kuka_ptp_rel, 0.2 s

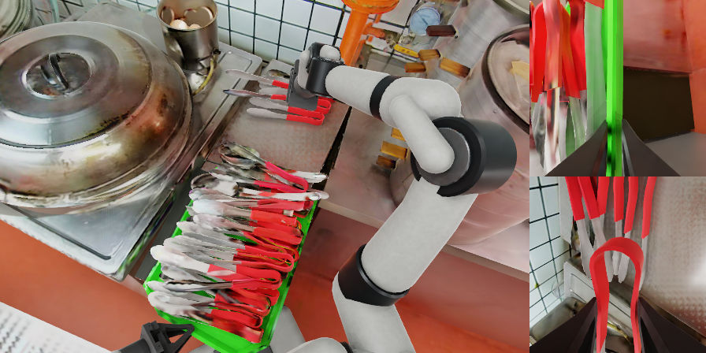R joints 15 163 29 -111 -89 -21 19, 595 -335 169, 54 -17 -82, -69 47 -55, 32. L joints 54 41 38 -144 6 -73 -78, 224 101 -9, 8 -89 -44, -31 40 -86, 10. Torso joints 537. Base. Camera 125 27 764, 42 -27 -87, -44 -90 7

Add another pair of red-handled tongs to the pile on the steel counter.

R: PTP_REL {A1 2.39, A2 0.50, A3 -3.87, A4 3.00, A5 -5.18, A6 5.44, A7 0.00}
R: GRIP(0.0)
L: PTP_REL {A1 0.00, A2 -0.02, A3 -0.03, A4 0.02, A5 -0.07, A6 -0.01, A7 0.00}
L: GRIP(0.0)
